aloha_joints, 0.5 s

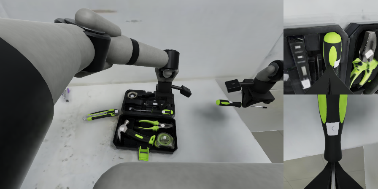R joints -68 75 -77 -103 5 25 -61, 434 -349 111, 0 1 -100, 99 -13 0, 4. L joints -76 3 -90 -67 26 43 -65, 464 -24 54, -26 2 -96, -96 10 26, 0. Torso joints 560. Base. Camera 62 60 543, 70 1 -71, 1 -100 -1
[-1.333, 0.051, -1.573, -1.162, 0.448, 0.757, -1.143, 0.00, -1.183, 1.304, -1.341, -1.805, 0.092, 0.429, -1.062, 0.05, 0.560, 0.000, 0.000, 0.000]

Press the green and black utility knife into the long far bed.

[-1.529, 0.344, -1.607, -1.462, 0.546, 0.781, -1.093, 0.21, -1.183, 1.304, -1.341, -1.805, 0.092, 0.429, -1.062, 0.00, 0.560, 0.000, 0.000, -0.002]
